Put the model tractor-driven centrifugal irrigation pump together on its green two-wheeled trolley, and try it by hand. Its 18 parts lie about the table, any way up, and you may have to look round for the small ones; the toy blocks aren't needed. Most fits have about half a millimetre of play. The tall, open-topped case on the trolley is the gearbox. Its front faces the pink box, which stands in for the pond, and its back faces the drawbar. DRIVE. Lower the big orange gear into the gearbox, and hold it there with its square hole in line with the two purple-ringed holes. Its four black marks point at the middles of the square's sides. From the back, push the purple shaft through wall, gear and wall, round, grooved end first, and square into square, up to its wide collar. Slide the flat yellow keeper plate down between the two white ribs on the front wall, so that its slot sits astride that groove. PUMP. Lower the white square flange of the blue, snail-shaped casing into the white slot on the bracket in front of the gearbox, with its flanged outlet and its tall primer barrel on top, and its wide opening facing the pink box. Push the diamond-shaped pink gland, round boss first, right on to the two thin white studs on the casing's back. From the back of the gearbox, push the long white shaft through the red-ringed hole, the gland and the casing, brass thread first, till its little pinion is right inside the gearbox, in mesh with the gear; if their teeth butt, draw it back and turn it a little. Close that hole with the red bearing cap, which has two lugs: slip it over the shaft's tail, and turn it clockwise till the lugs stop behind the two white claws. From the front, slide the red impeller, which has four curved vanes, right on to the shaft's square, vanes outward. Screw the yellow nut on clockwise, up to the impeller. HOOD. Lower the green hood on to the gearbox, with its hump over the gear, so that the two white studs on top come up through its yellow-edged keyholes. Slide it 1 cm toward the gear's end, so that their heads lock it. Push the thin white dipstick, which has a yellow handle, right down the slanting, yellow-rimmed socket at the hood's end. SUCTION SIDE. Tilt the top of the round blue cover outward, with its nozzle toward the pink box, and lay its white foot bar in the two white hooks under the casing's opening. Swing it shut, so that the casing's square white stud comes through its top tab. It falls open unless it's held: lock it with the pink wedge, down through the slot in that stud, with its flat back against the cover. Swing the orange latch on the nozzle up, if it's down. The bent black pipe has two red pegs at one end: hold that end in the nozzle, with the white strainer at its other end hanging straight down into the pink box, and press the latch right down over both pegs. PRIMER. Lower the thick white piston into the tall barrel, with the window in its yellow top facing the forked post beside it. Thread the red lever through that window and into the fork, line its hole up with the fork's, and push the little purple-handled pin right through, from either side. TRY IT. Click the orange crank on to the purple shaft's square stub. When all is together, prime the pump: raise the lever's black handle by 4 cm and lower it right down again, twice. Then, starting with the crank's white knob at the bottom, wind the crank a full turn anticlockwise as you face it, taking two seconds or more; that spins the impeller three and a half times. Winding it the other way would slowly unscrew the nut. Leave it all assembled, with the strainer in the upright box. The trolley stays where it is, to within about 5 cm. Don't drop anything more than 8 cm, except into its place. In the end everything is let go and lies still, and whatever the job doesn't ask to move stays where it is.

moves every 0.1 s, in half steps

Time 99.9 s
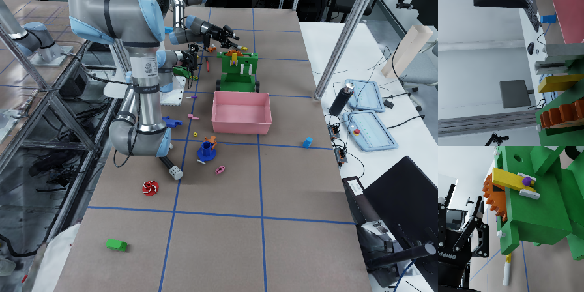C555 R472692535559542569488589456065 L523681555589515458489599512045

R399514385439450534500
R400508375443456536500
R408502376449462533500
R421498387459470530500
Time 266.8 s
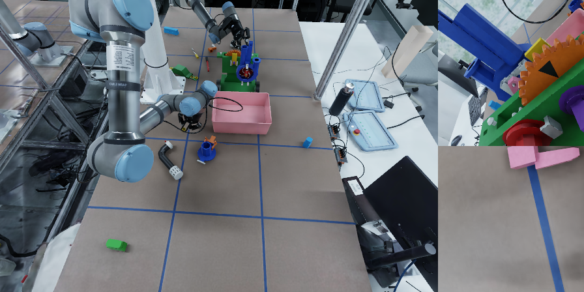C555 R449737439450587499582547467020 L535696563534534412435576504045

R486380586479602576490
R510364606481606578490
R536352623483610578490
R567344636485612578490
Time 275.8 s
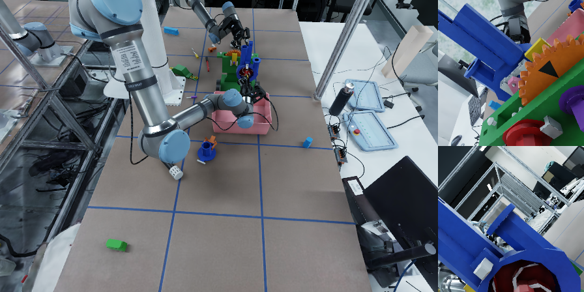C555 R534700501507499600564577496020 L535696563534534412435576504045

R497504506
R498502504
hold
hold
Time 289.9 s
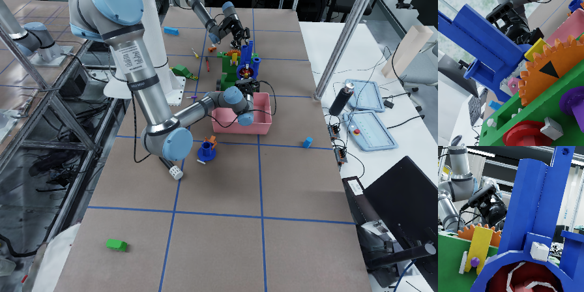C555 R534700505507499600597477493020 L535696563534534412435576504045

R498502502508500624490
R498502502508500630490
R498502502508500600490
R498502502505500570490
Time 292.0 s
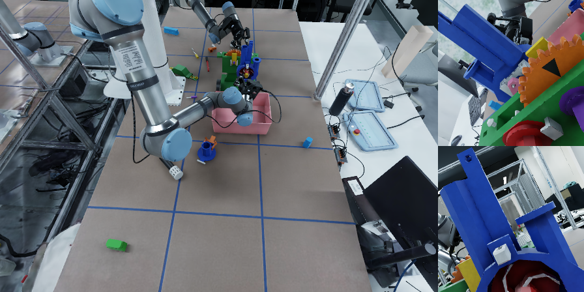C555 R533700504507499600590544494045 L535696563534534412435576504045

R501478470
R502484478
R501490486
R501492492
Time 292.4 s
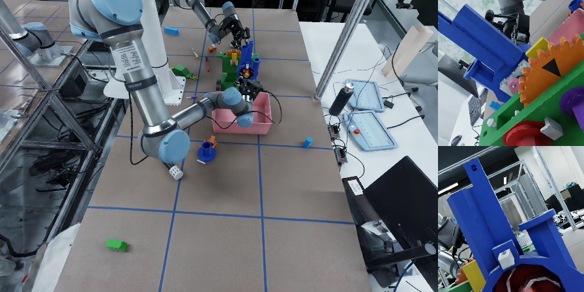C555 R533698502507499600590544494046 L535696563534534412435576504045

R501494494
R504496496
R504496496
R502498498
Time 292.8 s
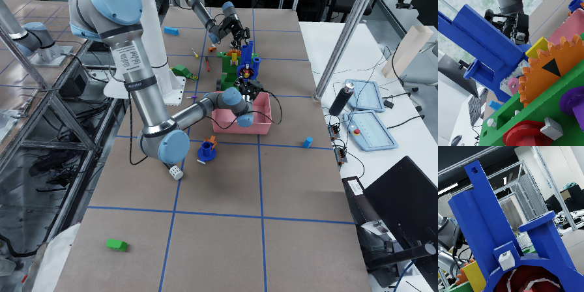C555 R533698501507499600590544494046 L535696563534534412435576504045

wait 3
L491514515504498498500
L465544556517490490500
L430576609532482481500
L401594658550478473500
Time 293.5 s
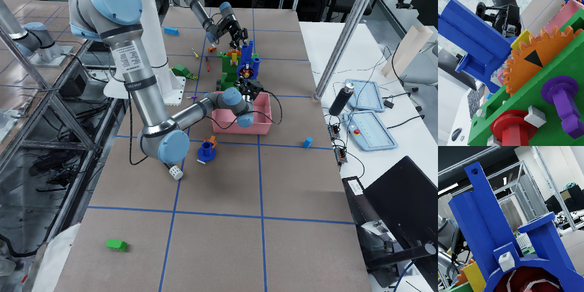C555 R534698501507499600590544494046 L533699566537536415436577505045

L389592683559478468500
L401570666555482471500
L429544621542488478500
L455524577527494487500
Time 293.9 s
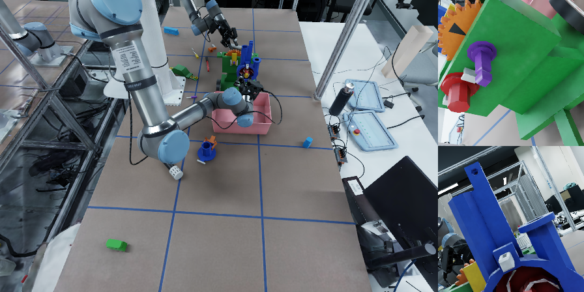C555 R534698501507499600590544494046 L520710588550550429445582518045

L476510541515496492500
L488504521508498497500
L495502511
L496502504
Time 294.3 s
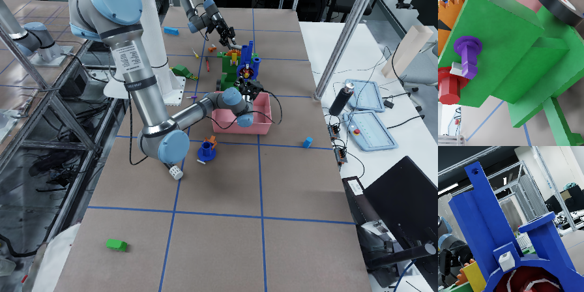C555 R533698501507499600590544494046 L518710592552552432447582522045

hold
hold
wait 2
L495504494502502500500
L481520486510502497500
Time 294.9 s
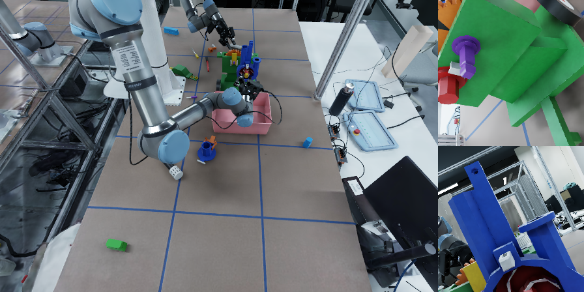C555 R533698501507499600590544494046 L517711592552552432447582522045

L455544470522504494500
L421570455535508491500
L384594445549512487500
L346608441565520482500
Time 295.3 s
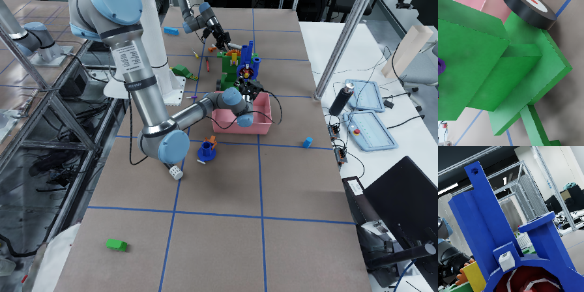C555 R533698501507499600590544494046 L509719587552559438450580534045

L310612444576530477500
L280604451586540472500
L259586461591552465500
L311558474570544473500
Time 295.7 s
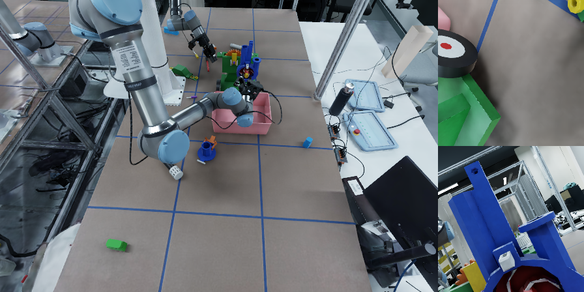C555 R533698501507499600590544494046 L484732580551572453466567566045

L305538483569550469500
L304518489569556467500
L296500491571564463500
L298484493569568461500
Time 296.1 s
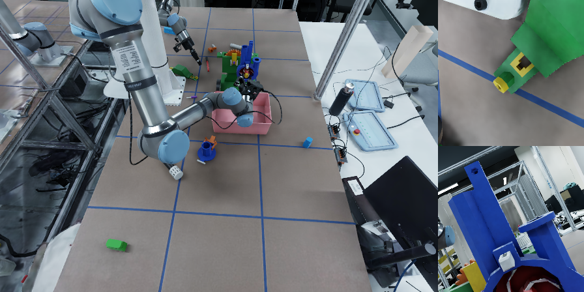C555 R533698501507499600590544494046 L460735579552577464491547588045

L317470496561568464500
L347466497549560469500
L387468497536546476500
L428478499523532484500
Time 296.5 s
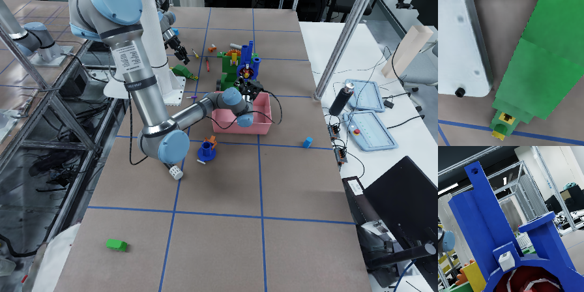C555 R533698501507499600590544494046 L441732578554578468519526595045

L460486500511518491500
L480492500506510495500
L492496499
L496498500
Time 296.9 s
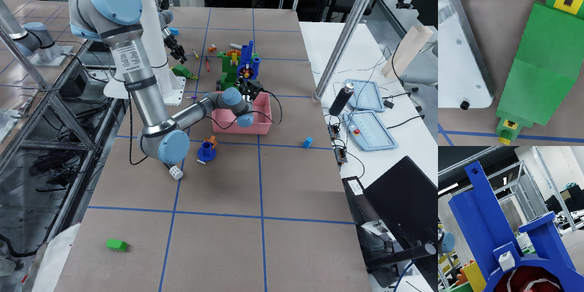C555 R533698501507499600590544494046 L437731578554578467526522594045

hold
hold
hold
hold
L500500500500500500527
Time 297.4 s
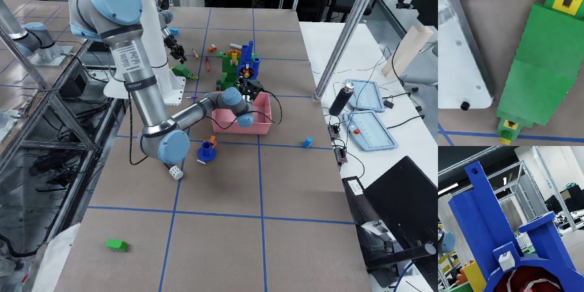C555 R533698501507499600590544494046 L437730578554578467526522594045

L500500500500500500527
L500500500500500500527
L500500500500500500527
L500500500500500500520
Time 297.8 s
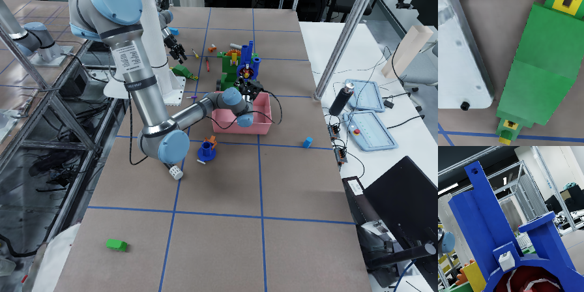C555 R533698501507499600590544494046 L437730578554578467526522594069

L500500500500500500506
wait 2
L500512498504504502500
L497538492516516502500
L495572486530530503500
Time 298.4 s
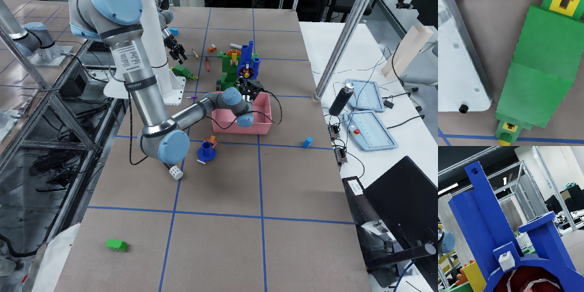C555 R533698501507499600590544494046 L437732578553579468528519594072

L494600478541544504500
L494610476545550506500
L496598478539546506500
L498570482529532505500
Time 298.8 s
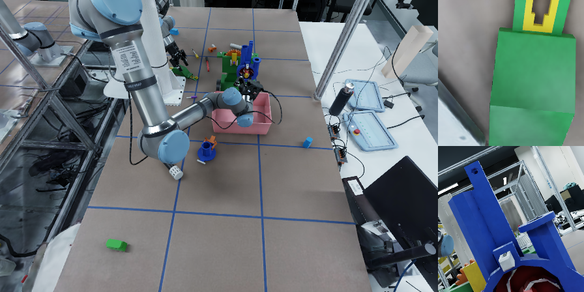C555 R533698501507499600590544494046 L436743576547584472543506590072

L501542488517520504500
L501522492508510503500
L502512496504506502500
L500506498
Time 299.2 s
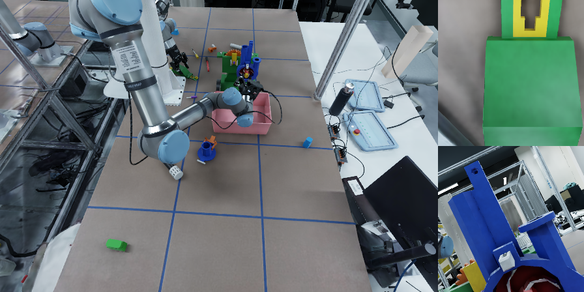C555 R533698501507499600590544494046 L436748575543587474551500586072

hold
hold
hold
hold
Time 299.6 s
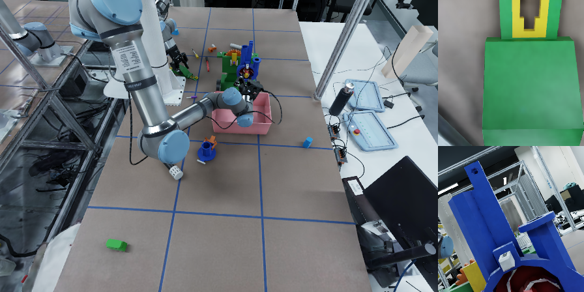C555 R533698501507499600590544494046 L436748575542587474551500586072

hold
L500498500500498500460
L500498500500498500460
L500498500500498500460
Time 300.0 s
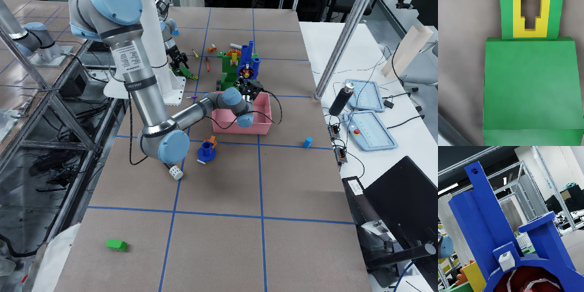C555 R533698501507499600590544494046 L436748575542587475551500586068

hold
L500498500500500500460
L500498500500500500460
L500500500500500500460
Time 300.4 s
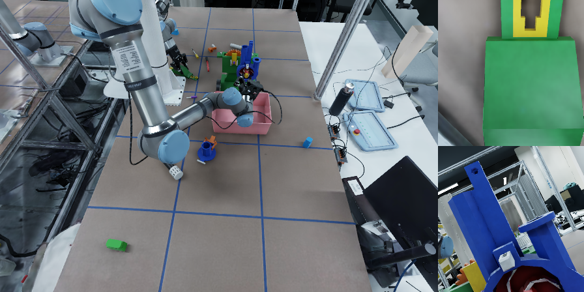C555 R533698501507499600590544494046 L436748575543587475551500586053

L500500500500500500460
L500490500
L500478500
L500466500
L500458502
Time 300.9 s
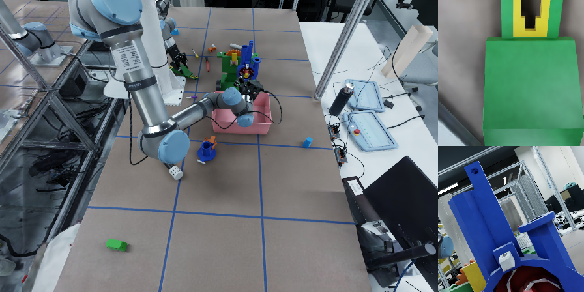C555 R533698501507499600590544494046 L436745574543587475551500586053

L500454502
L500452502
L500456502
L500456502
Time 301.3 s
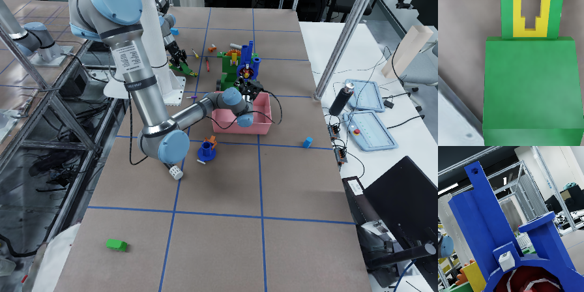C555 R533698501507499600590544494046 L436740574543587475551500586053

L500456502
L500454502
L500454502
L500452502
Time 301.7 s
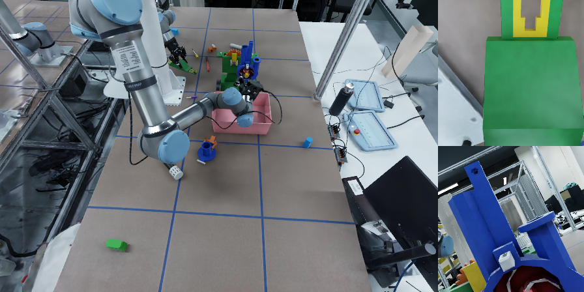C555 R533698501507499600590544494046 L436734574543587475551500586053

L500452504
L500456504
L502468504
L502480502
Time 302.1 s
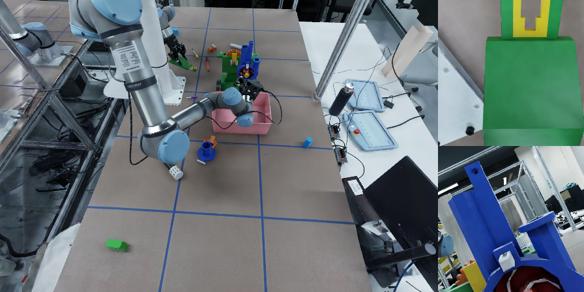C555 R533698501507499600590544494046 L436729574543587475551500586053

L502490502
L500496502
hold
hold
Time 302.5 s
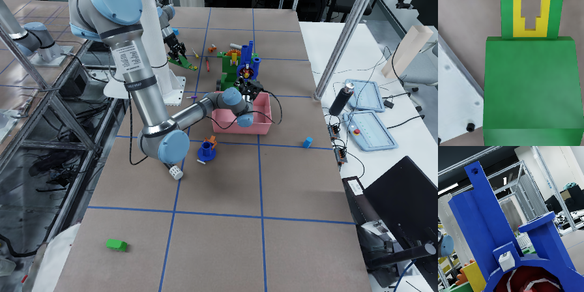C555 R533698501507499600590544494046 L436728574543587475551500586053

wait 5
L510496497
L533488491504496500490
L569472481506492499490
L614448475510486501490
L656420473514480501490
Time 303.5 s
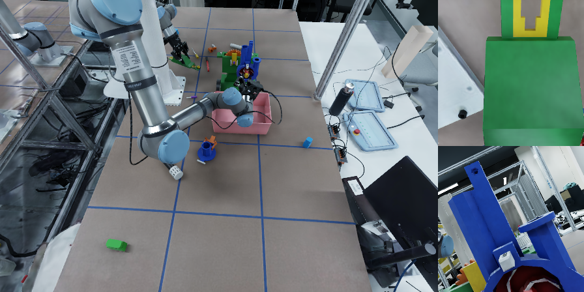C555 R533698501507499600590544494046 L443725573543587478548498588053

L695388479516472502490
L720356493518466504490
L675378499515472505490
L681354519513470505490
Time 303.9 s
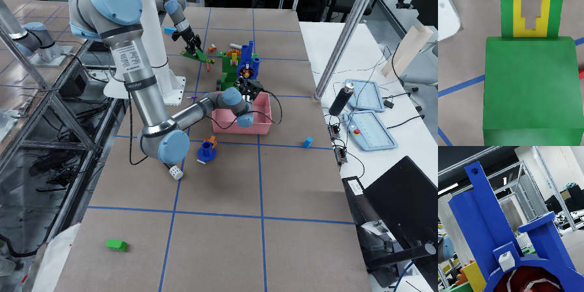C555 R533698501507499600590544494046 L467711571544589490537492592053

L679328539511466507490
L640358535509474505490
L640332553507468505490
L629316568505466506490
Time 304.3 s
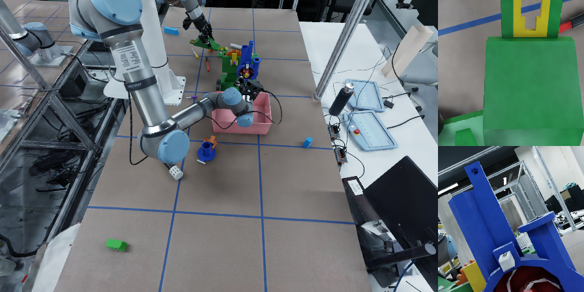C555 R533698501507499600590544494046 L484696575543590498527489596053

L622296583503464508490
L605292592499462508490
L583304590497466508490
L558334581495470507490
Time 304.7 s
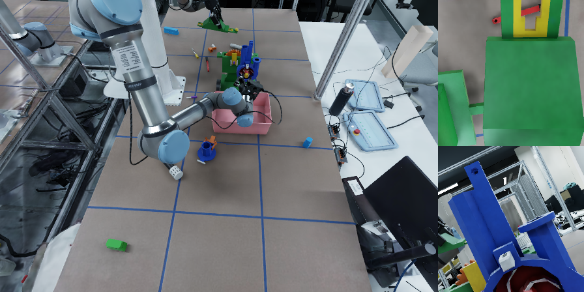C555 R533698501507499600590544494046 L499669586539592506511488599053

L536374563496478504490
L520418540496486502490
L510452523498492500490
L505474512
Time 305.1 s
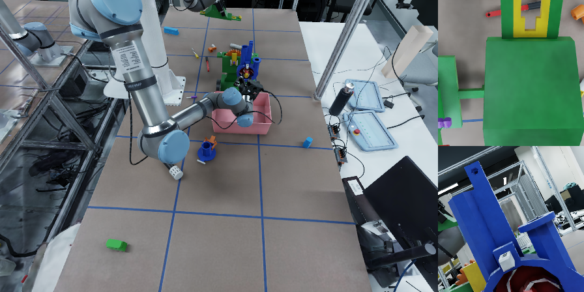C555 R533698501507499600590544494046 L502658592538592508504490599053

L502486504
L502492502
L500496500
hold
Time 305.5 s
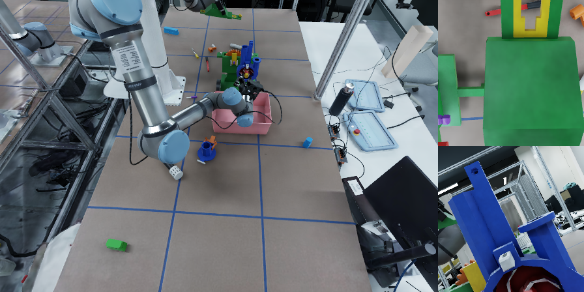C555 R533698501507499600590544494046 L503657592538592508503490599053

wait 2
L509504485
L533520447498500496490
L564540393495502492490
L597566338491504489490
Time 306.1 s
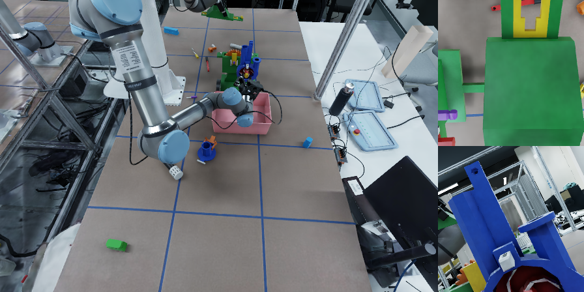C555 R533698501507499600590544494046 L506658587539592507503491600053

L621590293489504485490
L600576328491504487490
L605588319489504487490
L600592324489504487490
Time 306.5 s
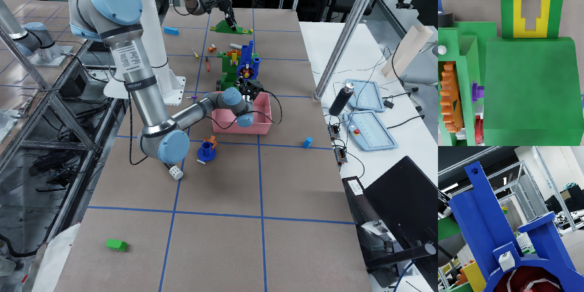C555 R533698501507499600590544494046 L519668565544590502505495600053

L594592330489504487490
L577580360491502489490
L553558402493502493490
L530538441495500494490
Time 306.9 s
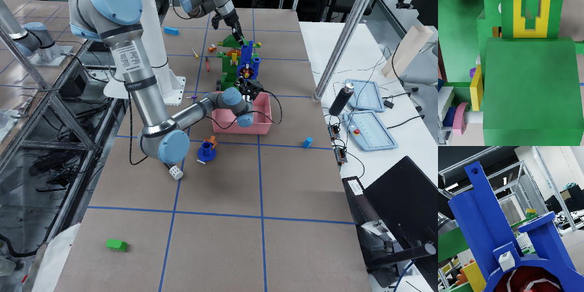C555 R533698501507499600590544494046 L529677548549587498506499600053

L515522468
L506512483
L501508492
L500506496
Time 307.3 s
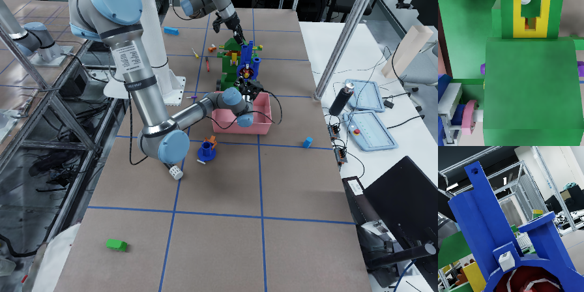C555 R533698501507499600590544494046 L531678545550587497505500600053

L500504498
hold
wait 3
L498514500
L498538500
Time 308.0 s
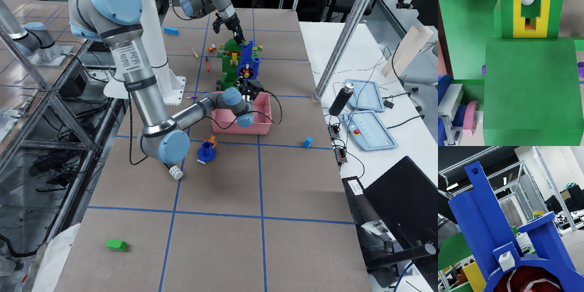C555 R533698501507499600590544494046 L531679544550587497506500600053

L498552500
L498548502
L500536502
L496526504
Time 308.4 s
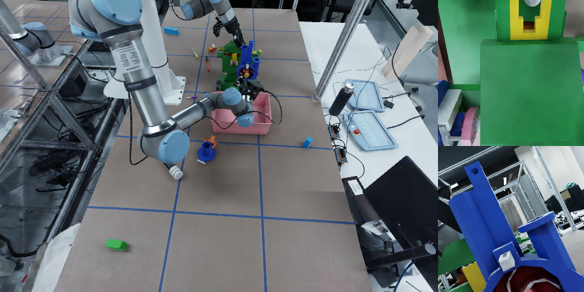C555 R533698501507499600590544494046 L531683544550586497506501600054

L496518504
L494514505
L494512505
L494512505
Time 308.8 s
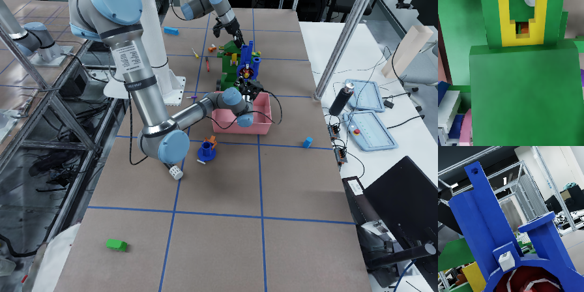C555 R533698501507499600590544494046 L531684544551586497505501600053

L494510505
L494510505
L494510505
L494510503
L494510505
L494510505
L494510505
L494510505
L494514505502502500490
L494516505502502496490
L494518505503504494490
L494520505503504492490
L494522505505504489490
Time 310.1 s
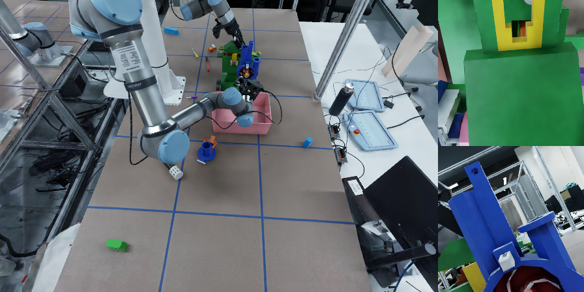C555 R533698501507499600590544494046 L531684544553584496507500600054

L494522505505502489490
L494522505505502491490
L492524505505502491490
L492526505505502493490
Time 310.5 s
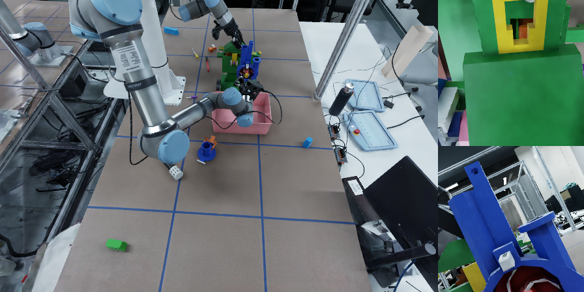C555 R533698501507499600590544494046 L532684544558582496508499600054

L492530505505502493490
L492532505505502493490
L492532505505502493490
L493534507505502493490
